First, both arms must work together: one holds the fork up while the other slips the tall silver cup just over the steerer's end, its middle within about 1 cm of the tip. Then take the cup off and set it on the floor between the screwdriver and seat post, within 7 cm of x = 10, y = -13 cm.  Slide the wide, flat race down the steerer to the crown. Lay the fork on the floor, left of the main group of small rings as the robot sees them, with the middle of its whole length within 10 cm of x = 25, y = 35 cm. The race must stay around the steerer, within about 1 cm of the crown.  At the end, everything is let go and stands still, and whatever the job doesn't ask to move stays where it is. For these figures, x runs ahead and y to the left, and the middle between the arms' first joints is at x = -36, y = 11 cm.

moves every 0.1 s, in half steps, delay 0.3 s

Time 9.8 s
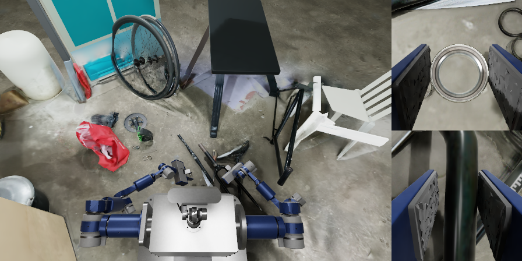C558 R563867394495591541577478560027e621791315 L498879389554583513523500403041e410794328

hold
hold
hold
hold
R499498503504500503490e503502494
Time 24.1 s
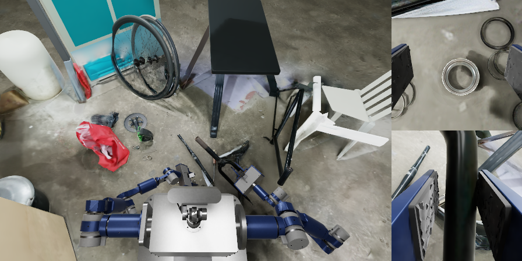C558 R564820385455539580566454560027e652777275 L505881384554583513524500403069e412794326

L374522525502488495500e398480507
L414510519503492496500e433484503
L462504510e473492501
L494500501
hold
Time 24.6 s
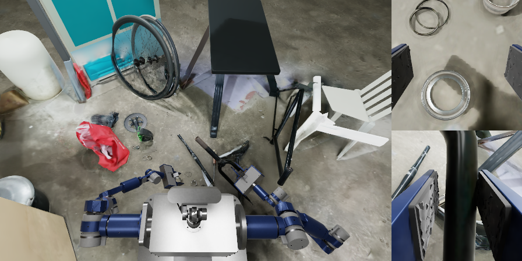C558 R564820385455539580566454560027e652777275 L479888388558580517530499404069e392792328

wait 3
L500504500500500500495
L500508500500500500495
L500510500
L500508500e520520475
L500508500e523522471
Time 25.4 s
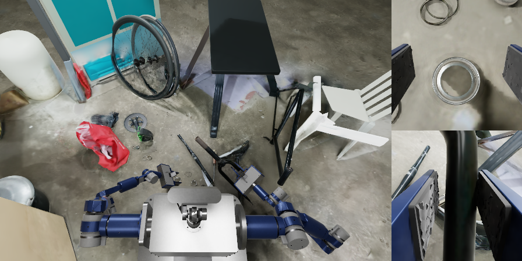C558 R564820385455539580566454560027e652777275 L477888389558579518530500405067e389791328

L501510497
L502508499
L500508500
L500508500
L500510500e516508491
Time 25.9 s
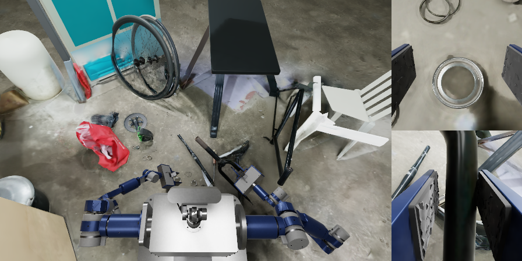C558 R564820385455539580566454560027e652777275 L477890389558579519530500405065e393794325

L500510500e517508490
L503508501
L500506500
L500504500
L500506500
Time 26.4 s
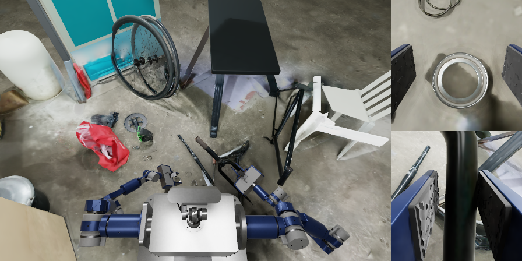C558 R564820385455539580566454560027e652777275 L477893390558579519530500405065e396795324

L500504500
L502504499
L500504500
L500504500
hold
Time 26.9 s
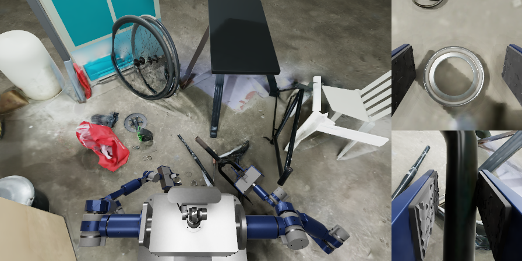C558 R564820385455539580566454560027e652777275 L477895388558579518530500405065e397795324

hold
hold
L499498498
L497496499
hold
hold
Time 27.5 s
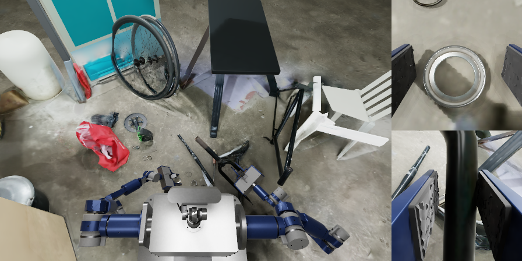C558 R564820385455539580566454560027e652777275 L477895389558579518530500405065e397795324

L502498499
L502498499500500500460
L500500500500500500460
L498500501500500500460
L500498500500500500460
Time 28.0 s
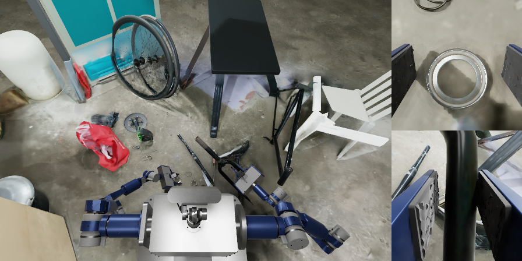C558 R564820385455539580566454560027e652777275 L477894389558579519530500405055e397795324

L500498500500500500460
L499492498
L496486497
L492468498
L486452496
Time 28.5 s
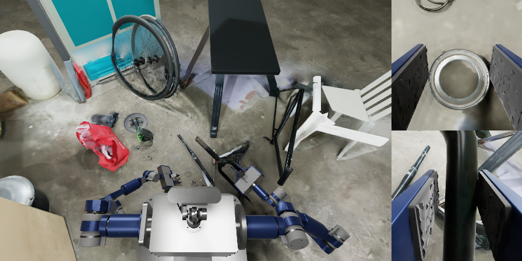C558 R564820385455539580566454560027e652777275 L477894390559579519530500405045e396795324

L479432496
L475418493
L485450497
L495492498
hold
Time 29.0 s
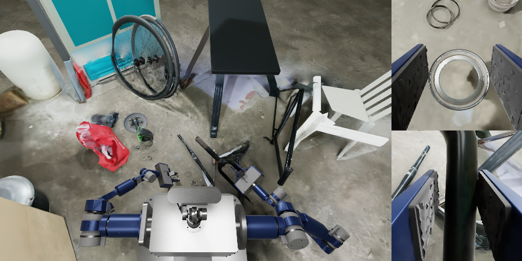C558 R564820385455539580566454560027e652777275 L474883389559579519531500405045e388794321

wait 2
L502490508499496498490e501500502
L511464528494488494490e509496511
L524430555488480486490e518492524
L537392578484472479490e527488535
L545360585478466473490e533484541
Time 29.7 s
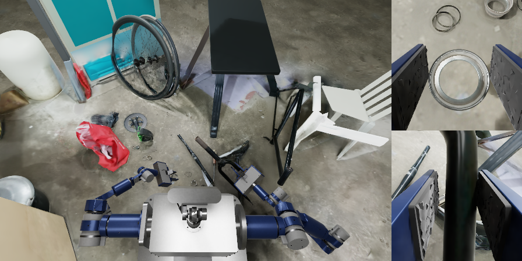C558 R564820385455539580566454560027e652777275 L472876389558579519533498405045e384793321

L550334584473466469490e538480547
L551314579471468466490e542476550
L549300567469472462490e545472551
L544296546469476462490e544468549
L539298529470482464490e543466544
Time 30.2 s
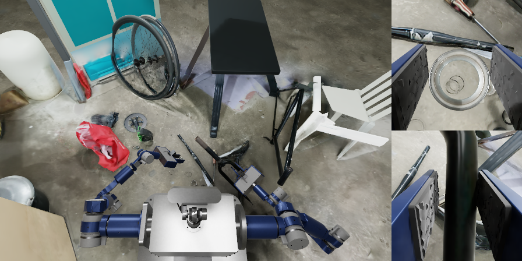C558 R564820385455539580566454560027e652777275 L482846408568570522553474420045e391790329

L530312513472488467490e541466541
L523334501476492470490e538466534
L517366493480496477490e532472528
L508400491487500485490e523476521
L505442493492500491490e514486513
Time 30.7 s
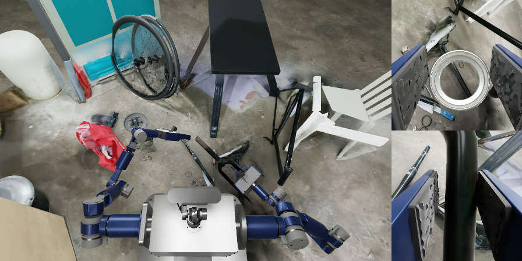C558 R564820385455539580566454560027e652777275 L493793419584550521553434446045e403782342

L503478496e505496504
L502496499
hold
hold
hold
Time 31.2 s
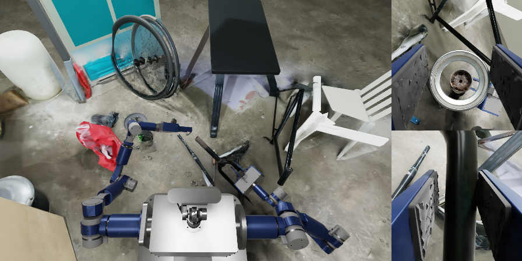C558 R564820385455539580566454560027e652777275 L495770417590541517544422455045e408777347

L504502500498504501490e503492505
L517512502494510506490e512474521
L532520500491516512490e522454536
L538522495489522513490e530440541
L534516488489524513490e532434540
L526508485491520512490e527440531
L516500488494512506490e515462519
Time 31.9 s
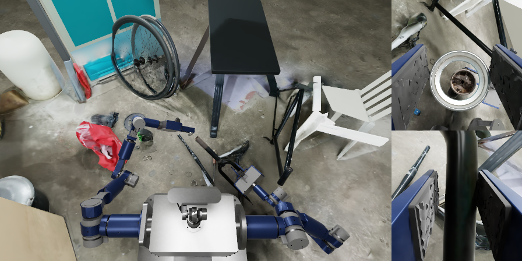C558 R564820385455539580566454560027e652777275 L499773418589545510545422456045e410772351

L507498496e506486506
hold
hold
hold
hold
